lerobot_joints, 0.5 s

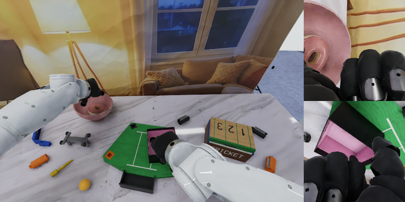R joints -56 -50 19 -115 -60 29 43, 408 -47 116, 3 0 -100, -100 -6 -3, 43, tips -63 -105 192, -52 -159 205, -50 -116 104, -25 -109 113, -14 -106 107. L joints 33 -60 -31 -49 107 -28 -10, 699 325 161, 32 56 -76, 87 -49 0, 85, tips -53 87 213, -40 192 218, -23 116 122, -2 110 119, 11 106 111. Camera 164 -9 619, 72 1 -69, 0 -100 -2
{"right_j1.pos": -55.5, "right_j2.pos": -49.7, "right_j3.pos": 19.4, "right_j4.pos": -114.6, "right_j5.pos": -60.1, "right_j6.pos": 29.4, "right_j7.pos": 42.8, "right_grip.pos": 46, "right_thumb_x.pos": -63.0, "right_thumb_y.pos": -104.5, "right_thumb_z.pos": 191.9, "right_index_x.pos": -51.9, "right_index_y.pos": -158.9, "right_index_z.pos": 205.1, "right_middle_x.pos": -49.9, "right_middle_y.pos": -116.0, "right_middle_z.pos": 103.8, "right_ring_x.pos": -25.5, "right_ring_y.pos": -108.8, "right_ring_z.pos": 112.8, "right_little_x.pos": -14.1, "right_little_y.pos": -106.5, "right_little_z.pos": 107.4, "left_j1.pos": 32.9, "left_j2.pos": -60.1, "left_j3.pos": -31.3, "left_j4.pos": -49.5, "left_j5.pos": 107.0, "left_j6.pos": -28.4, "left_j7.pos": -9.9, "left_grip.pos": 89, "left_thumb_x.pos": -53.1, "left_thumb_y.pos": 87.5, "left_thumb_z.pos": 212.5, "left_index_x.pos": -39.6, "left_index_y.pos": 191.7, "left_index_z.pos": 217.6, "left_middle_x.pos": -23.3, "left_middle_y.pos": 116.4, "left_middle_z.pos": 121.8, "left_ring_x.pos": -2.4, "left_ring_y.pos": 109.5, "left_ring_z.pos": 119.3, "left_little_x.pos": 11.2, "left_little_y.pos": 106.1, "left_little_z.pos": 111.4}

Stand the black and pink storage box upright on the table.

{"right_j1.pos": -55.5, "right_j2.pos": -50.4, "right_j3.pos": 19.1, "right_j4.pos": -113.6, "right_j5.pos": -60.0, "right_j6.pos": 28.7, "right_j7.pos": 42.2, "right_grip.pos": 48, "right_thumb_x.pos": -63.1, "right_thumb_y.pos": -104.5, "right_thumb_z.pos": 191.9, "right_index_x.pos": -51.8, "right_index_y.pos": -158.7, "right_index_z.pos": 205.0, "right_middle_x.pos": -49.9, "right_middle_y.pos": -116.0, "right_middle_z.pos": 103.8, "right_ring_x.pos": -25.5, "right_ring_y.pos": -108.8, "right_ring_z.pos": 112.8, "right_little_x.pos": -14.1, "right_little_y.pos": -106.5, "right_little_z.pos": 107.4, "left_j1.pos": 32.9, "left_j2.pos": -60.1, "left_j3.pos": -31.3, "left_j4.pos": -49.5, "left_j5.pos": 107.0, "left_j6.pos": -28.4, "left_j7.pos": -9.9, "left_grip.pos": 92, "left_thumb_x.pos": -52.5, "left_thumb_y.pos": 87.5, "left_thumb_z.pos": 212.6, "left_index_x.pos": -39.2, "left_index_y.pos": 191.2, "left_index_z.pos": 217.7, "left_middle_x.pos": -23.3, "left_middle_y.pos": 116.4, "left_middle_z.pos": 121.8, "left_ring_x.pos": -2.5, "left_ring_y.pos": 109.5, "left_ring_z.pos": 119.3, "left_little_x.pos": 11.2, "left_little_y.pos": 106.1, "left_little_z.pos": 111.4}
